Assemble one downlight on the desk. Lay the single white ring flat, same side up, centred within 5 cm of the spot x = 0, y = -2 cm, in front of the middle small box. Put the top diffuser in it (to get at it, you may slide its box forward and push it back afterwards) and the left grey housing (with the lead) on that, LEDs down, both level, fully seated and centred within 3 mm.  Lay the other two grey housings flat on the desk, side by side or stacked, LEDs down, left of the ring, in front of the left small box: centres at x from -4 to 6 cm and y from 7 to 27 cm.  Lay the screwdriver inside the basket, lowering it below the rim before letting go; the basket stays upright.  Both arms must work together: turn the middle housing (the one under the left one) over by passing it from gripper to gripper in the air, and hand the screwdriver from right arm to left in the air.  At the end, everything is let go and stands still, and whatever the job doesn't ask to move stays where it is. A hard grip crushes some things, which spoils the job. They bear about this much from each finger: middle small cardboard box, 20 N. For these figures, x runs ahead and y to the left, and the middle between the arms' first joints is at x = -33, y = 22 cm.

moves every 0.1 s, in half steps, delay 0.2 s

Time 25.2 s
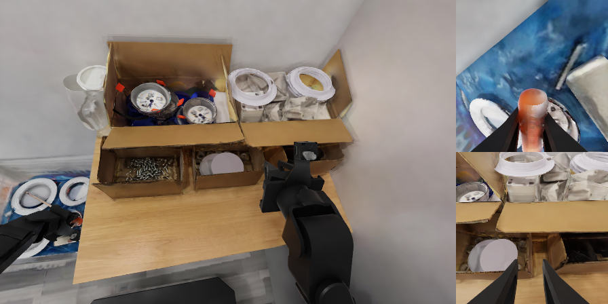C560 R535597302489551585599499514027e582613212 L388716293516591537464541416025e379610228

R492516562490500500500 L496452497500500500506
R491526543492500501500 L505428497505502497500
R491530533 L520426491503502492500
R493518519 L536452490502504488500
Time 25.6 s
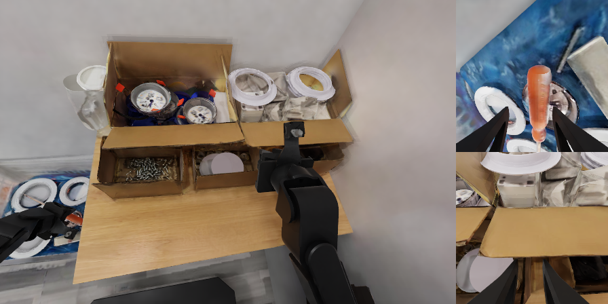C560 R535602312490557581599499514027e581613218 L383708293511592537463538415049e373607225

R494504509 L533454485502500490500
R495492505 L521448481501496492500
R495492505e503494509 L514438486506498491500
R495492505e505494509 L507460493503496492500
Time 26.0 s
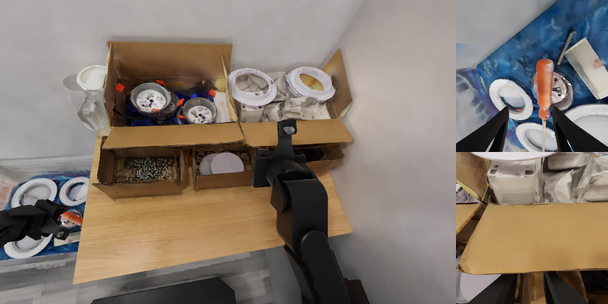C560 R534605314490558581599499513027e580613220 L387698291514592536461538416049e365603220

R495492503 L513470494501496492500
R501492504 L516474490499496492500
R502492502 L513470494503496492500
R502494502 L501474492503494494500
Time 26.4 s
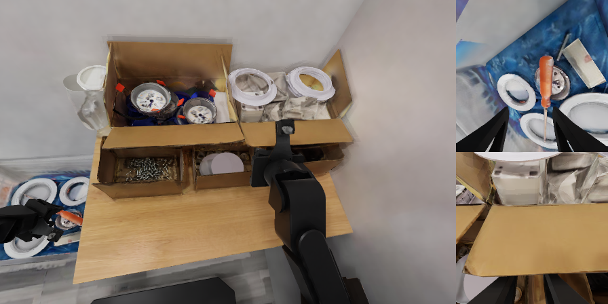C560 R533605314489557581599500514027e579613220 L388690290514592536461539417049e360600216

L504480490501496494500
L509484491501496492500
L509484493501496492500
L506484491501496494500
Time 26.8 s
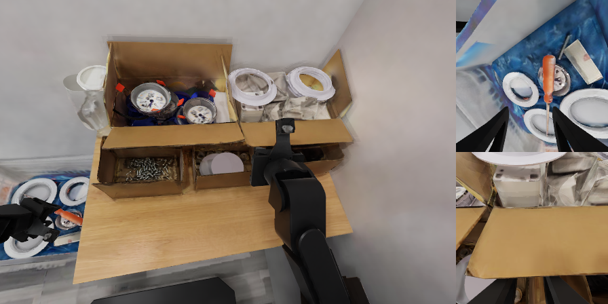C560 R533604315488557581599500514027e579613221 L387686289514592537461540417049e358599214

L504484490499494494500
L505488495501494494500
L505494497501496494500
L503498494501496494500
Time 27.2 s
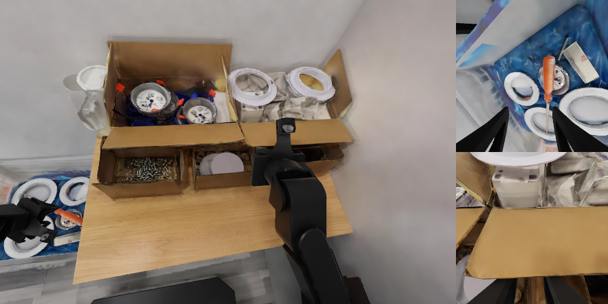C560 R533604315489557581599500514027e580613221 L387684289514592537461539417049e356598213

L501500496501496494500
L501500494501496494500
L501502494499494496500
L501502494
